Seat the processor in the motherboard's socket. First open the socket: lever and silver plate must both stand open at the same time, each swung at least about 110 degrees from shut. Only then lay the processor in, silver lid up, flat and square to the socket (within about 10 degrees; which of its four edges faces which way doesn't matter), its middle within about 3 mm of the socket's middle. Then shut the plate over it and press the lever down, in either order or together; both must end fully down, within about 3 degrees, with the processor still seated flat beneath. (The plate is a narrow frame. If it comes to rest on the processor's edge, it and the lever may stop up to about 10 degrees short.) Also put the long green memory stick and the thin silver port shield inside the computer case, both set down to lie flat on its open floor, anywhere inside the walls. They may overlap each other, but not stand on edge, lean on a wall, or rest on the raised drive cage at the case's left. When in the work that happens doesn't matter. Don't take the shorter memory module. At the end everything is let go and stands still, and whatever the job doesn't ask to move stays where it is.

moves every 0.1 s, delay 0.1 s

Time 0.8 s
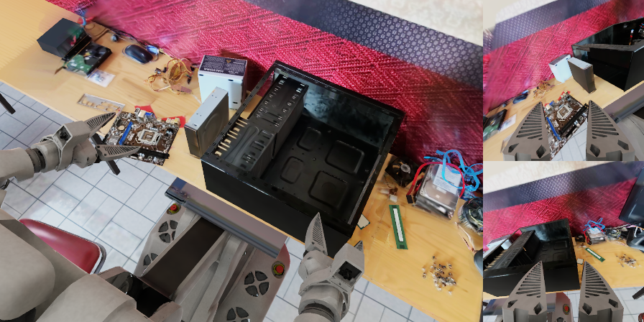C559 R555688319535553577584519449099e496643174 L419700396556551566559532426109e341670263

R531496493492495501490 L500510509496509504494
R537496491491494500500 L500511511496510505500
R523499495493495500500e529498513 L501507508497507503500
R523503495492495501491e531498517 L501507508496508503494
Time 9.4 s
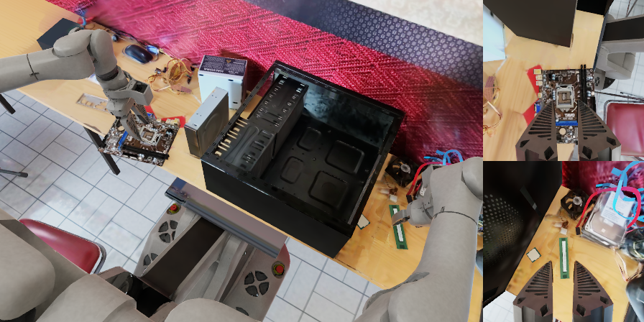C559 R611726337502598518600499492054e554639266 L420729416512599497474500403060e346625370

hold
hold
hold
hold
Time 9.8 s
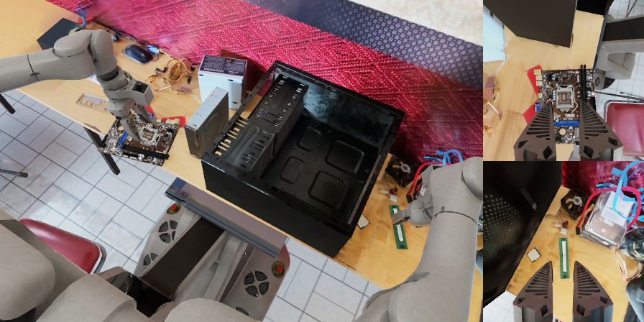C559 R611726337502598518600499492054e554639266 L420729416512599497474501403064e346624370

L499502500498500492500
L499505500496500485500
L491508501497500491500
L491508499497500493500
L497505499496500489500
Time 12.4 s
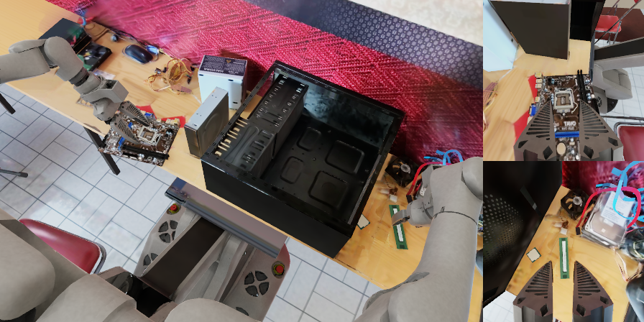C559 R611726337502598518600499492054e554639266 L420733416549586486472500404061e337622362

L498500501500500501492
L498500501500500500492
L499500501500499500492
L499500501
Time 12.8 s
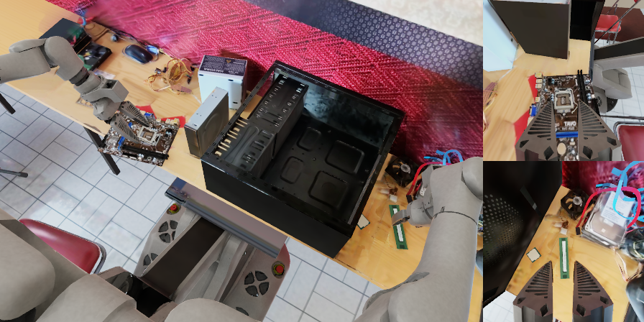C559 R611726337502598518600499492054e554639266 L419733416548586486472500404058e337622362

hold
L501499500502500505490
L502497500503500510490
L504493500504500515490
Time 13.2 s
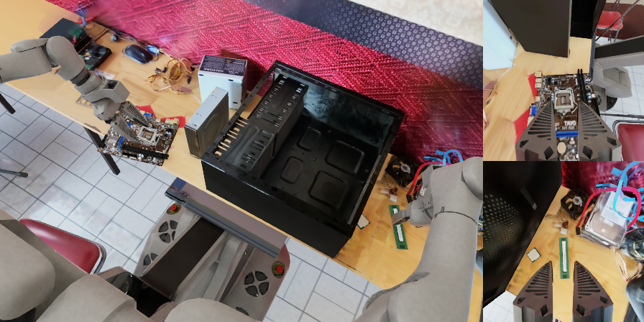C559 R611726337502598518600499492054e554639266 L419733416544589487472500404058e338622363

L506491499505500517490
L509490499506500516490
L510490499505500515490
L509492499503500509490
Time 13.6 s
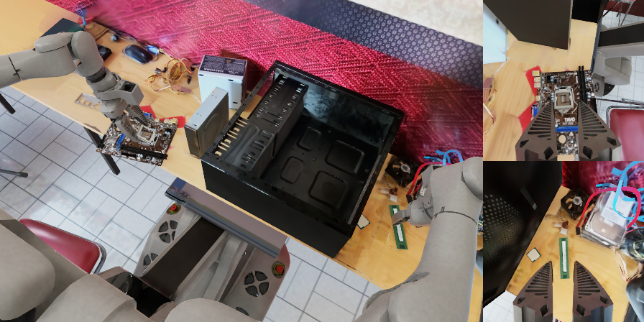C559 R611726337502598518600499492054e554639266 L419731416521597494473500404057e341623366

L509494500
L504497501501501499514
L502499501500501500509
L502499500500501500507
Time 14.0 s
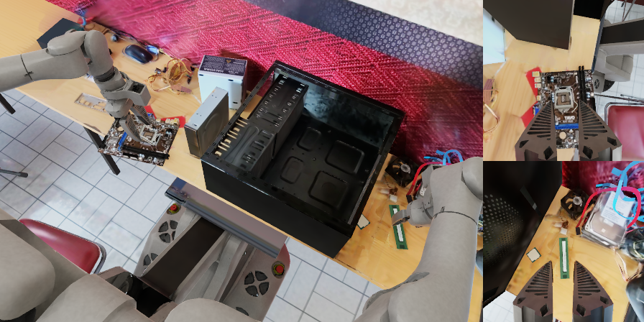C559 R611726337502598518600499492054e554639266 L421730415517599495473500404062e344625369

hold
hold
hold
L495500501498500494500
L490501503496500488500
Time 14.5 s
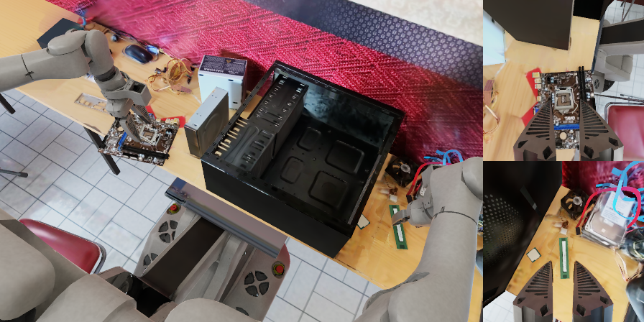C559 R611726337502598518600499492054e554639266 L422729416519598495472500404066e344624368

L481505504496499487500
L480506503496499487500
L483509502496500488490
L487510503496500489490
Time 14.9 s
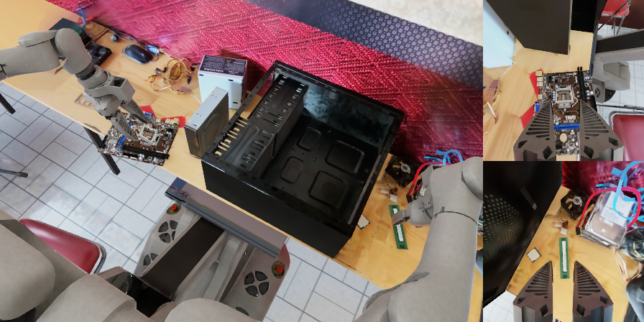C559 R611726337502598518600499492054e554639266 L417730417537592490472501404063e338620363

L492509501496500490495
L494508500497499493500
L496507499498499494485
L498506498498500493485
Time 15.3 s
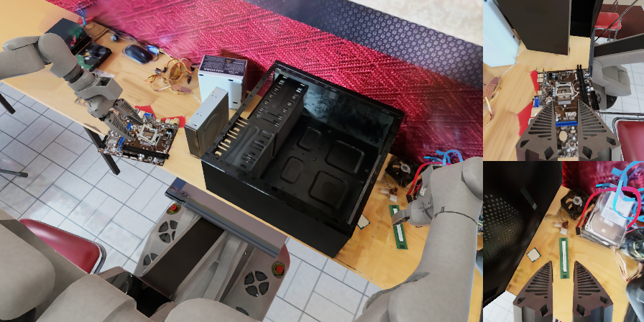C559 R611726337502598518600499492054e554639266 L415733418548586486472500404051e337621362

L497506498498500494493
L498506496498500497494
L499505494499500499493
L500503495499500499495
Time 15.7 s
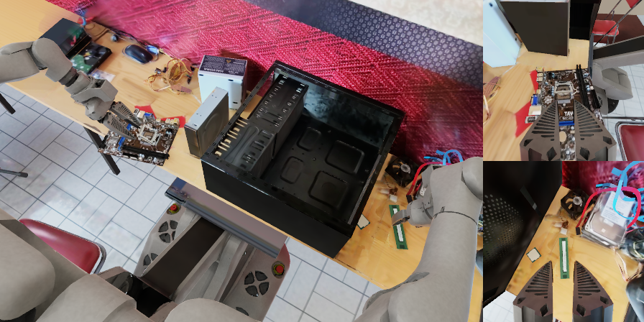C559 R611726337502598518600499492054e554639266 L414734417554583485472501404034e337623362

L500502497
L500501498
L500501498
L500501498
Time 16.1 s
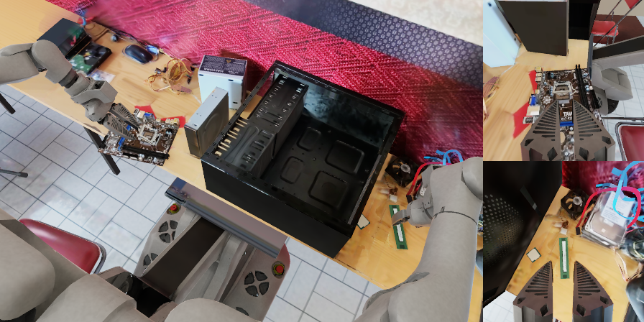C559 R611726337502598518600499492054e554639266 L414735417554583485472501404032e337623361

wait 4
L504501497500498500500
L507501495500496500500
L504495495500497501500
L501489498
L503485501
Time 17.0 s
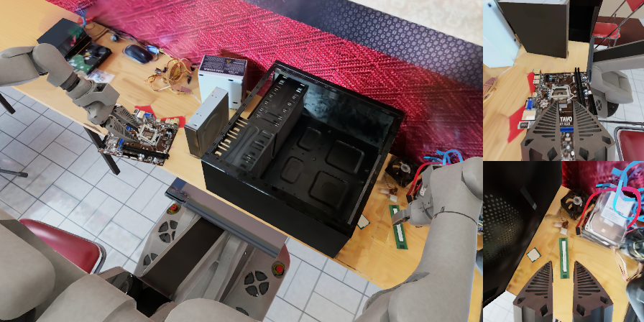C559 R611726337502598518600499492054e554639266 L416734414555582486475500403032e336621360

L505484501
L508484500
L507489495
L511491494
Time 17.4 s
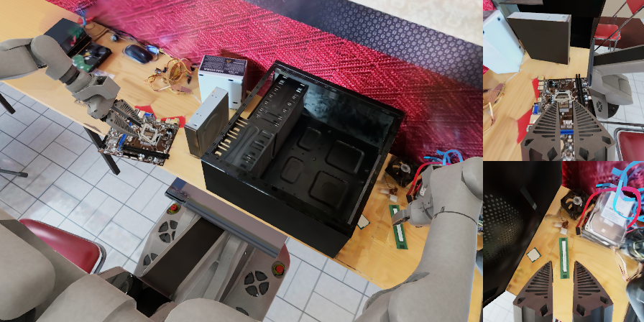C559 R611726337502598518600499492054e554639266 L419727415555583487475501403032e335619359

L514494493
L518496494
L521496497
L521499497
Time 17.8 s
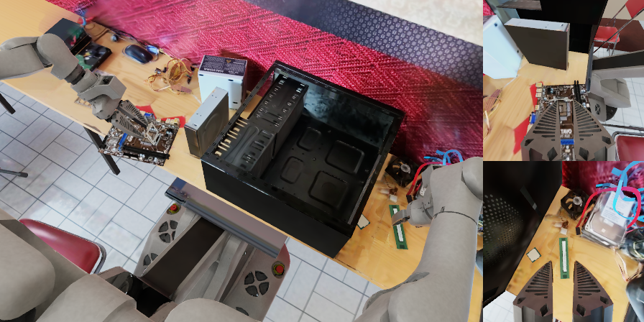C559 R611726337502598518600499492054e554639266 L425725412554583486475499403032e335619359

L520501498e501517501
L519504498e502520500
L516515490
L509510494
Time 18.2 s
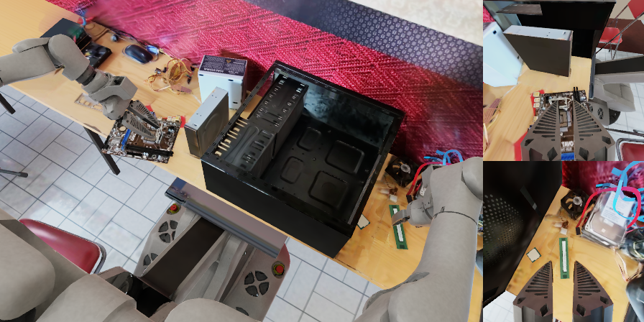C559 R611726337502598518600499492054e554639266 L432726411555583487476500403032e335624360

L503502500
L487492506
L474484509501499502500
L466480511502499505518
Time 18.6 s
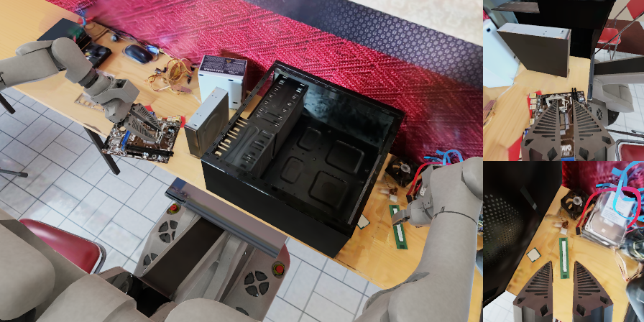C559 R611726337502598518600499492054e554639266 L431725411555583486475500403032e335625360

L465480510502500508518e493481491
L479487506502500505511e496492494
L490501500
L495506497
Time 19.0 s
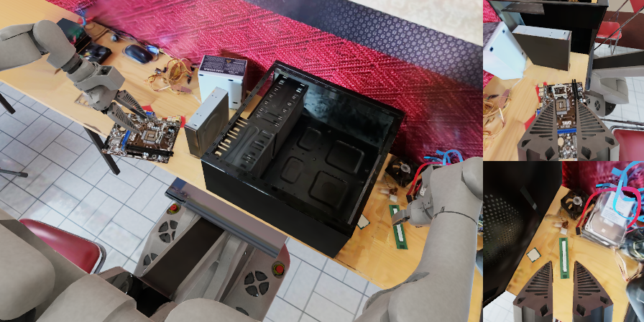C559 R611726337502598518600499492054e554639266 L422719414550586488476501403048e333618357

hold
L500499502
L500499502
L499499502
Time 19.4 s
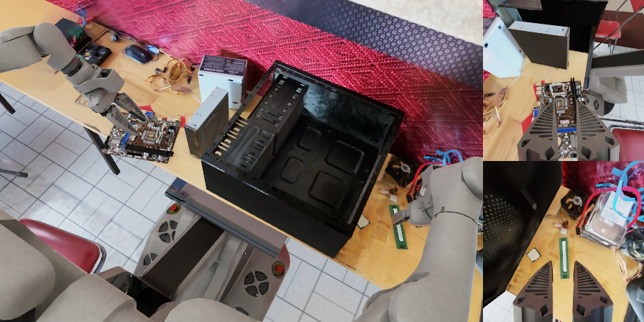C559 R611726337502598518600499492054e554639266 L421720413549586488476500403048e333618357

L499500502
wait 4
L513507502499497497484
L527514504498494493484
L521512501498495494492
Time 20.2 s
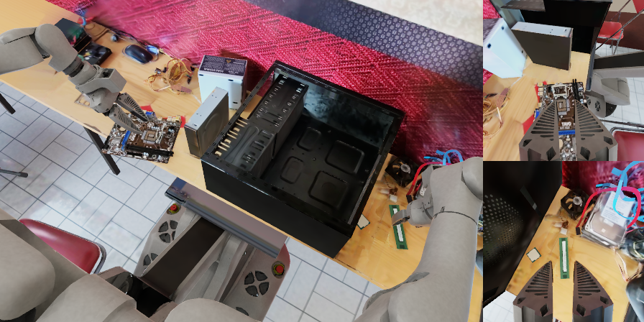C559 R611726337502598518600499492054e554639266 L424721415552585490479501402036e333620357

L514509497498498497500
L512509496e502520500
L515507496e503522501
L517508492
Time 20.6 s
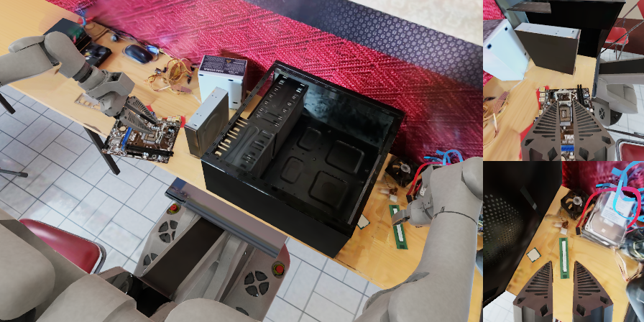C559 R611726337502598518600499492054e554639266 L430724415555583491482501402031e334627358

L517508492
L517507495
L511504497
L506501498
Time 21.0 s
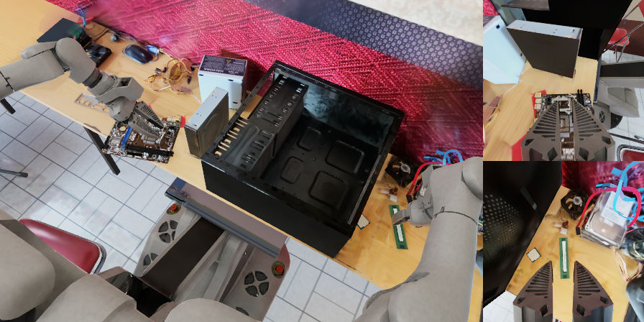C559 R611726337502598518600499492054e554639266 L435727413555583490482500402031e336632359

L489491501500500501505
L476482503500500502505
L476485502500501502517
L483493499500501502516e495494495
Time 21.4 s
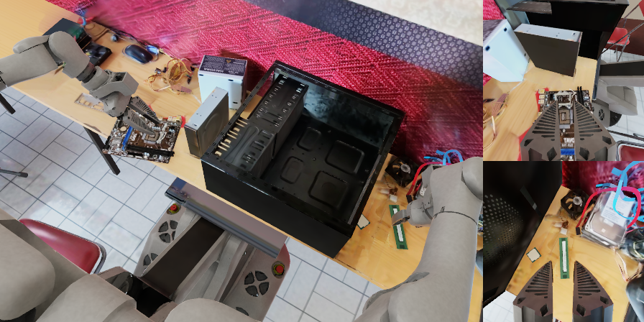C559 R611726337502598518600499492054e554639266 L431723415554584491482501402037e334629358

L489495499500500502509e497500496
L491500497
L493500497499500502500
L494499499
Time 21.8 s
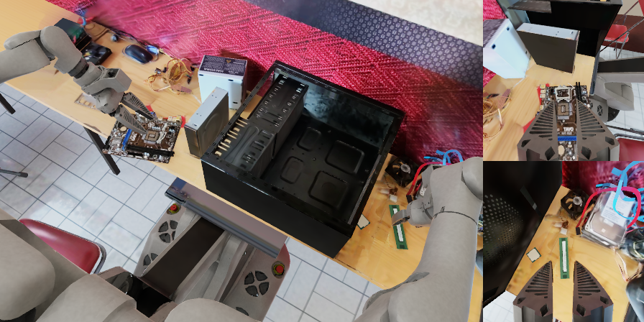C559 R611726337502598518600499492054e554639266 L427721415552585491482501402048e333627357

L495498499
L495497499500501501500
L496498498
L497497499500501501500
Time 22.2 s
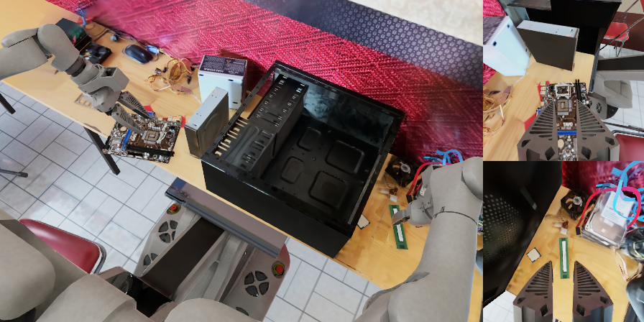C559 R611726337502598518600499492054e554639266 L424720416550586491482501402048e333625356

L498498499
Le499505499
L500501498e500506499
L501503496
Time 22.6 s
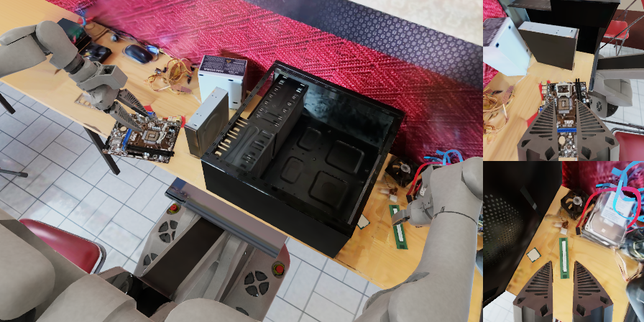C559 R611726337502598518600499492054e554639266 L423719416549587492481501402048e332625356

L500502497
L500502497
hold
hold
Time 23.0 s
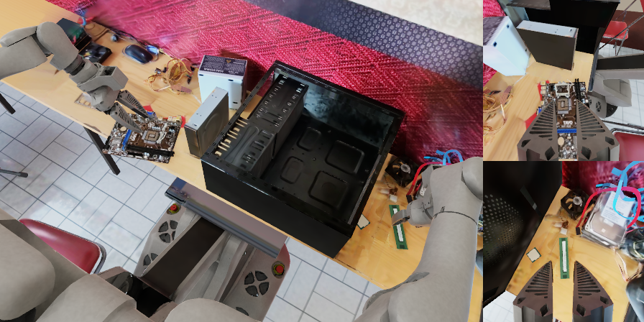C559 R611726337502598518600499492054e554639266 L423719416549587491481501402048e332626356

R500503500500499500492
R501505501500499500492
R500506501
R500507500
R500508500
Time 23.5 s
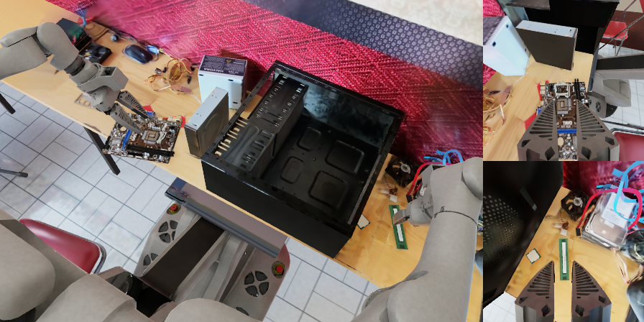C559 R611726338502598518600500493045e554639266 L423720415549587491481500402048e332626356

R501508500
R500508500499499500500
R500508499e501497502
R500508499e501496501
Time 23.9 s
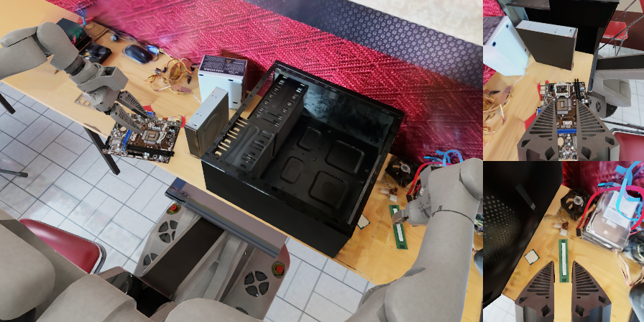C559 R611729338501598517600500493045e553640268 L423719415549587491481500402048e332626356

R504501504501499500500
R503502503
R500504502
R500505501
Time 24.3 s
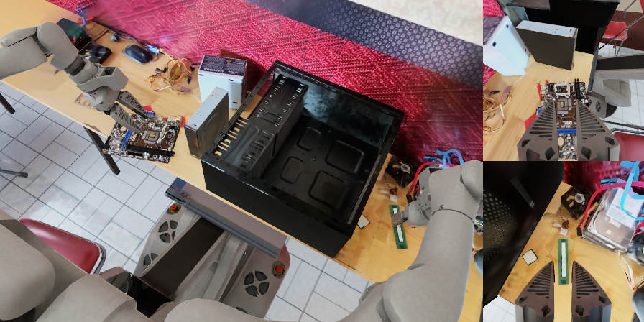C559 R612731338501598518600500494045e553639269 L423719415549587491481500402048e332626356

R500507500
R500508499
R500508500500499500500
R499508500
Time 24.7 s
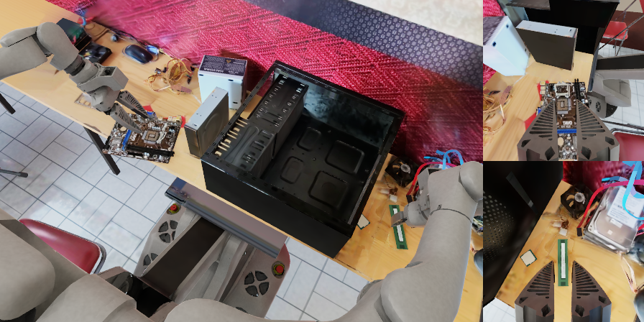C559 R612733339501598518600500495045e553640269 L423719415549587491481500402048e332626356

R499508500
R499507501
R499505501
R499506501
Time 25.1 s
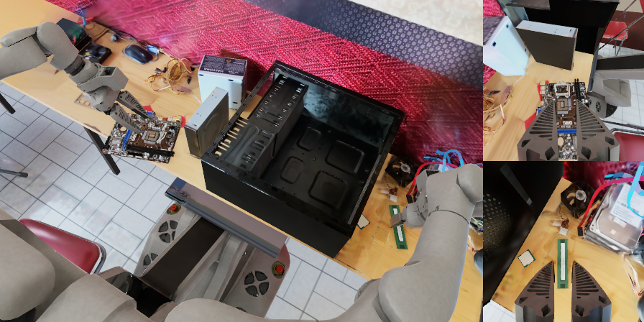C559 R612735339501598518600499495045e552641270 L423719415549587491481500402048e332626356

R499507500
R499507501
R499505501
R499504501
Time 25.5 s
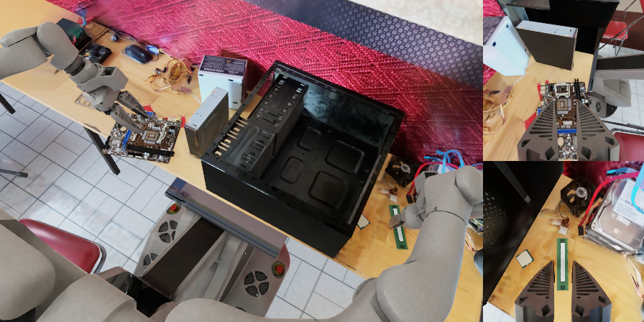C559 R612737339501598517600499495045e552642271 L423719415549587491481500402048e332626356

R499502501
hold
hold
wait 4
R500500500500499500479
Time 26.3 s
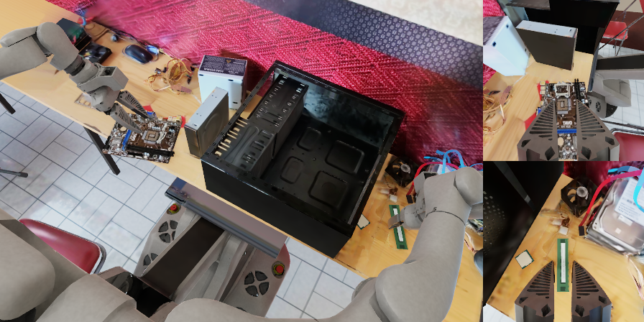C559 R612738339501598518600500495045e551642271 L423719415549587491481500402048e332626356

R500500500500499500479
R500500499499500500491
hold
hold
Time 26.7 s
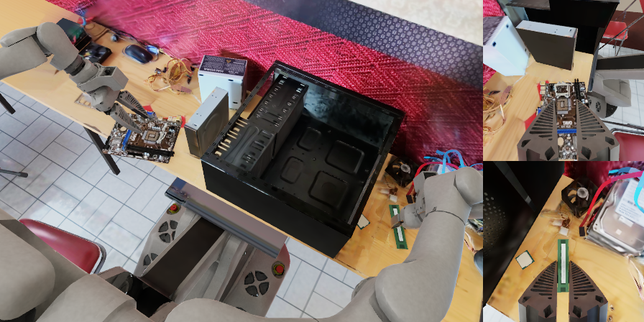C559 R612737339501598518600500496028e551642271 L423719415549587491481500402048e332626356

hold
R500500499500500500507
hold
hold
hold
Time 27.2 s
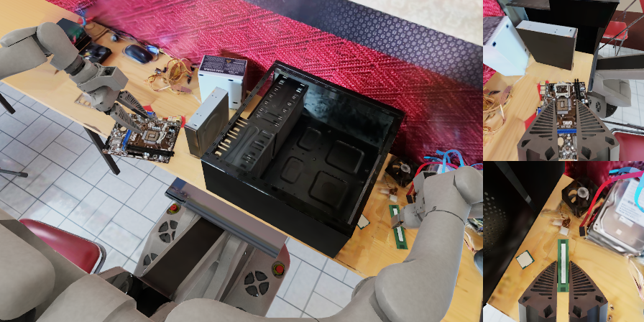C559 R612737339501598518600500496028e552642271 L423719415549587491481500402048e333626356

hold
R501491500 L488500510501501503505
R500481500 L477499520502502506505
R501473501 L473496529503502507500
R502480500 L484494522502502504500
R502476501502501499500 L484494522503502504506
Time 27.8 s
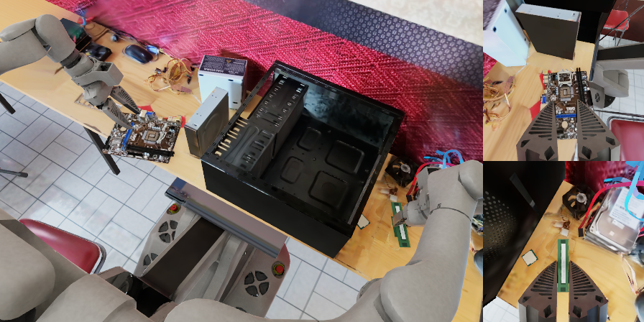C559 R612731339501598518600500496028e553639269 L414720421542590491479500402052e335625359

R501468500504503499500 L477497524503503506506
R502461502505504499500 L472493532504503507500
R502472501503502500500 L483484531505501504500
R501471503504502500500 L486482533506501503506
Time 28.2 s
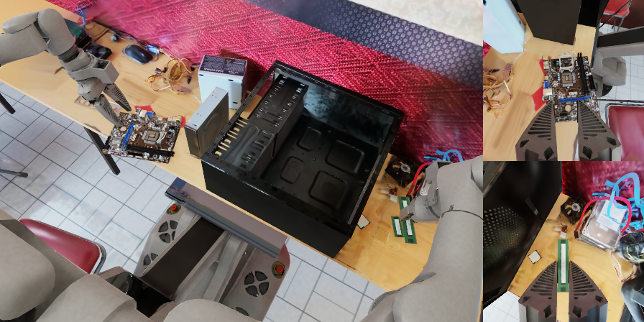C559 R612722338502598520600499493028e555636265 L405724426533594489475497403057e338622363

R501465503504503499500 L477495528504503506506
R501459502505504499500 L474492534505503506500
R501470502504503500500 L487484532505502503500
R500471503504503500500 L486490529504502504506
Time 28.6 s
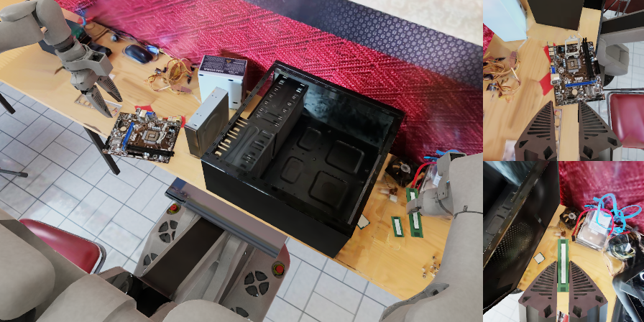C559 R612709339504597525599499488028e556631260 L395723436524597492472499404061e343615368

R496466506504503500500e503483491 L481496530504503505506
R495459507505504499500e503481490 L477496534505503506500
R500467505504503499500 L485496524504502504500
R492474510504504499500 L485499522503502504506
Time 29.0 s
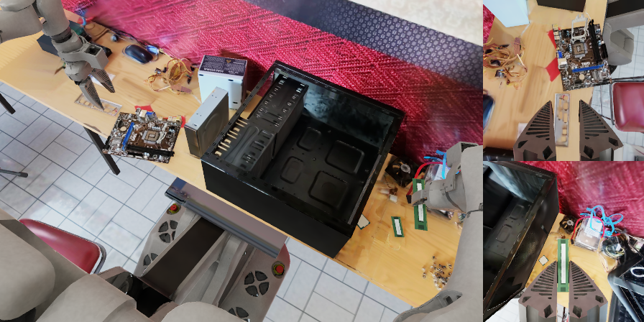C559 R611697340505596529599500484028e557625258 L387723445516599495470500405066e349612373

R482477515503505500500 L477505523502503506506
R476479517502505500500 L473505527503503508500
R489471516504504498500 L484501521503503505500
R487470523505504497500 L494501508
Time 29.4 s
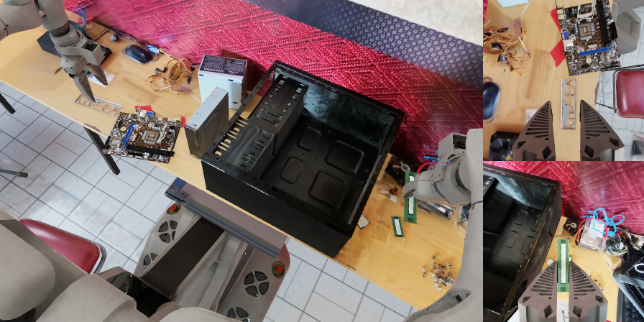C559 R604692343506595530598501478028e558619257 L378725454508600498467500406070e356612377

R478484524502505499500 L498501502
R474486528502505499500 Le506494503
R483489521502503499500 L498500500e506492503
R482495518501502499500 L504492506
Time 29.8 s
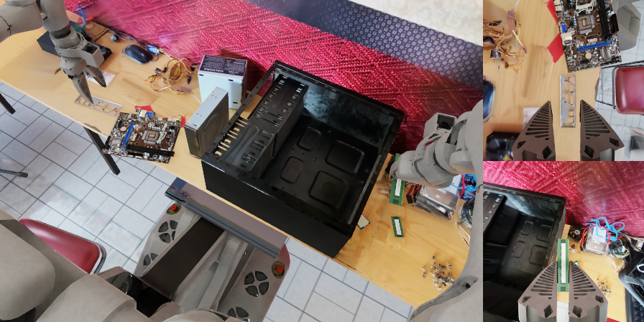C559 R595687351510594532596500471028e558612258 L376727454506600497466499406070e358612378

R475497522501503500500 L504495504
R470499526501504500500e499489510
R480500518500503500500e499487505
R482489523502503498500 Le506494502
